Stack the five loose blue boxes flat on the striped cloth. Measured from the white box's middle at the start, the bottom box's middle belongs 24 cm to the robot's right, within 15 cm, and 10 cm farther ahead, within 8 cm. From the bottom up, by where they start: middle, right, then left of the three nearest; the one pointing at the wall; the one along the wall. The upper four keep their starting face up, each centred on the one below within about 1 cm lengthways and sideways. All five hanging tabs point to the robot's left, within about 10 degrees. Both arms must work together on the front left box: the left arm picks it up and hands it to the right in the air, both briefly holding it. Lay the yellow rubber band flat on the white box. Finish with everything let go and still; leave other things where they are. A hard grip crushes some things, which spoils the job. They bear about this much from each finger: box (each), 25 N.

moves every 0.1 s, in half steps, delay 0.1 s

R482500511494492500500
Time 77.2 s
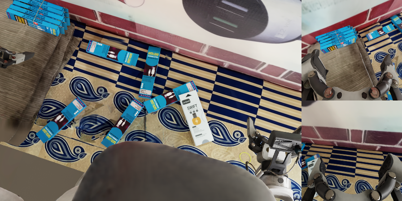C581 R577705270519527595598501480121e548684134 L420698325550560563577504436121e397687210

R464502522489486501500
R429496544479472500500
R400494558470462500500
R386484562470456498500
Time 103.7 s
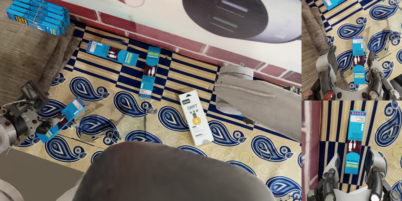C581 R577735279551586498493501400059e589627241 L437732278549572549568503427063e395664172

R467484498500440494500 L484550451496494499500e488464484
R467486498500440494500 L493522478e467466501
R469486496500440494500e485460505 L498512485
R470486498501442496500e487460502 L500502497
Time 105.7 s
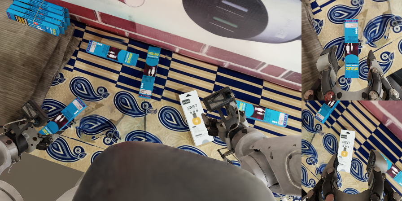C581 R539722276464575555585502552066e579596237 L435738272548573549570502429062e390655170

R480486504506442500500
R481486507506444500500
R479486508506444500500
R478486507506444500500e492504506
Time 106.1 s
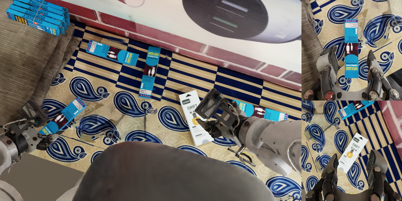C581 R533719274443573537556502583066e574595238 L435738272548573549570501429062e390655170

R479488508506446502500e496508507
R484490509504464504500
R491496510503478500500
R495498503501488499500
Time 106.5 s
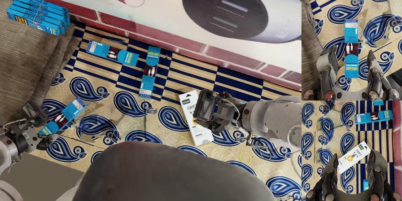C581 R530717274433572520530501595066e573596240 L435738272548573549570501429062e390655170

R499498504
hold
R502500504
R502500504
hold
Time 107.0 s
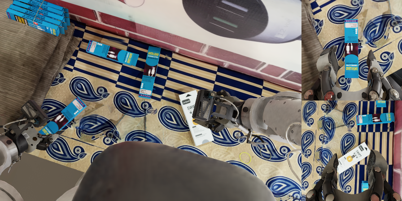C581 R530717275433572520528500596066e572596240 L435738272548573549570501429062e390655170

hold
hold
L500504500
L501510501
L501512501
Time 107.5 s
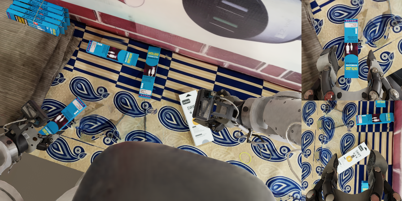C581 R530717275433572520528500596066e572596240 L435739271548573548570501429062e390656170

L502506504
L500508503
L500510503
L500512503
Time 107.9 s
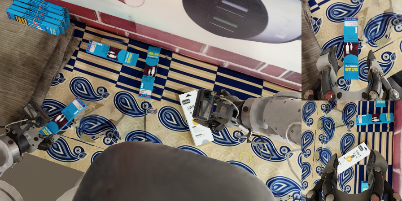C581 R530717275433572520528500596066e572596240 L435741271548573548570501429062e390657171

L502512504
L502514504
L501512501
L500506503
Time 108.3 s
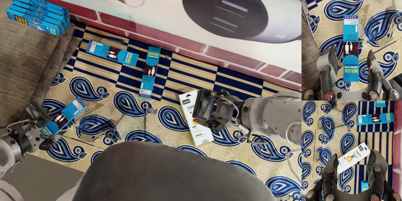C581 R530717275433572520528500596066e572596240 L435744271548573548570501429062e390658172

L500508503
L500510503
L501512501
L500510503
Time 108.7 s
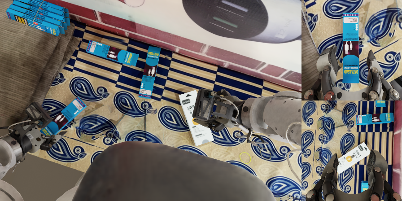C581 R530717275433572520528500596066e572596240 L435746271548573548570501429062e390659172

L500510503
L500510503
L502508504
L502506504
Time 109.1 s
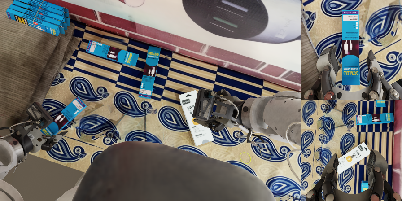C581 R530717275433572520528500596066e572596240 L435748271548573548570501429062e390660173

L500506503
L500506503
L500504503
L500504503
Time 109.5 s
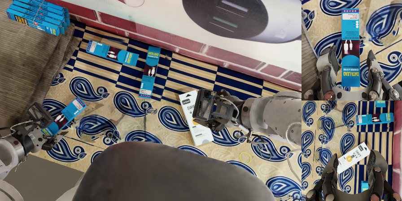C581 R530717275433572520528500596066e572596240 L435749272548573548570501429062e390661173

L501506501
L500508500
L500500500
L500500500500500500500
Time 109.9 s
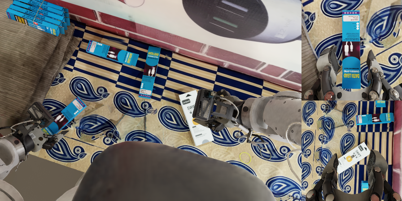C581 R530717275433572520528500596066e572596240 L435749272548572549570501429062e390661174

hold
hold
hold
L499500499
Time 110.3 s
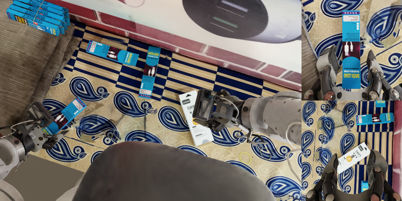C581 R530717275433572520528500596066e572596240 L435749272549572549570501429062e390661174

L498498496
L498498496499500501494
L499498499499500501494
L499498501500500500487
L500498500500500500487
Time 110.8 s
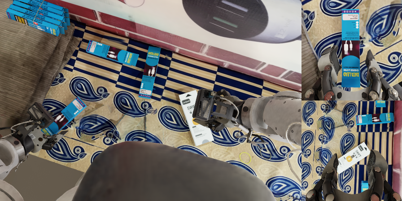C581 R530717275433572520528500596066e572596240 L435749272548573549570501429054e390661173

L500500500500498500487
L500500500500498500487
L500500500500500500487
L500500500500500500487
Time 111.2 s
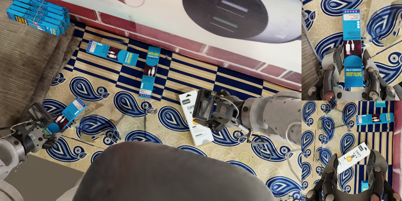C581 R530717275433572520528500596066e572596240 L435749272548573549570502429042e391661173

L500500500500500500494
L500500500500500500494
L500492500500500500494
L500484500500500500504
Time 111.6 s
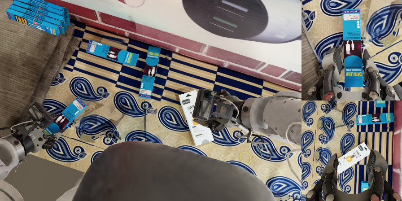C581 R530717275433572520528500596066e572596240 L435748271548573549570501429042e390660173

L500466503
L500454503
L500466503
L499488501
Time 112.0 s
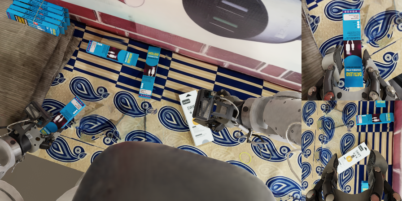C581 R530717275433572520528500596066e572596240 L435742272548573549570501429042e390658171

hold
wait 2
R497500500 L506486502
R494500500 L511472502
R486500504 L539450508501510499500
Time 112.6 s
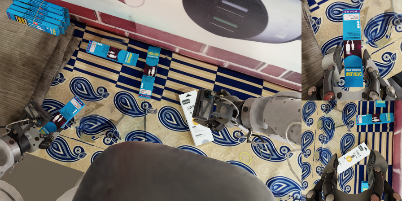C581 R529717275433572520528500596066e572596240 L436739272548573549570501429042e389657172

R480500504 L562436512500518500500
R478502504 L591438521503532500500
R479502506 L611448526504544498500
R479502506 L624470529503550497500
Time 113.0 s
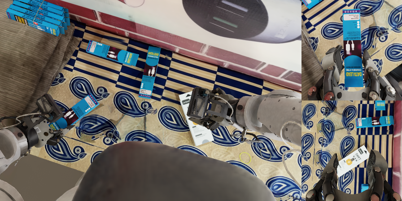C581 R526717276433572520528500596066e570596241 L452729273556574537555501416042e385660180

R479500506 L628484531503552500500
R478502504 L628492531503552500500e467558663
R478502504 L628492531503552497500e486552675
R479502506 L622496531503554500500
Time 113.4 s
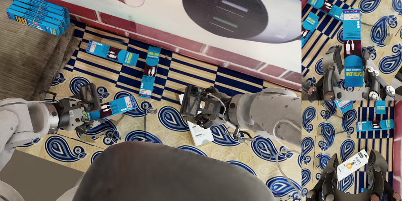C581 R521717277433572520528500596066e568596242 L477727276567573515522500402042e381671207

R479502506 L624496532503554500500
R479502506 L624490535504550498500
R479502506 L620488534504546498500e580528651
R485500505 L589486526501534499500e557502620
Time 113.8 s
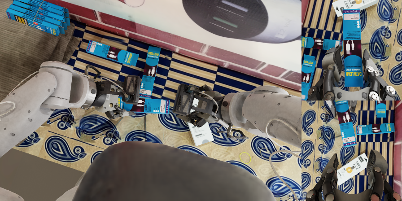C581 R518717279433572520528500596066e566597243 L500727278568572491486500401042e390680234

R490500502 L556490521501522501500
R496500502 L528496511501510501500
L512498505e504494517
Le496494507
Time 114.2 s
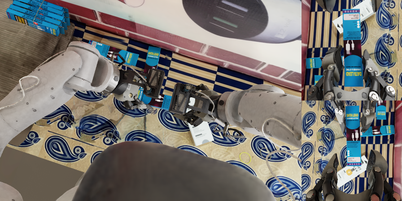C581 R516717279433572520528500596066e566597243 L507726280567572484476501403042e397681247

hold
hold
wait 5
R497514500
R495526503500498500500
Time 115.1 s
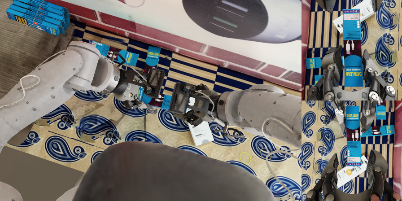C581 R516718279433572520528499596066e566598244 L507726280567573484476501403042e397680248

R493534502499496501495
R492538503499496501495
R493532502
R496528499
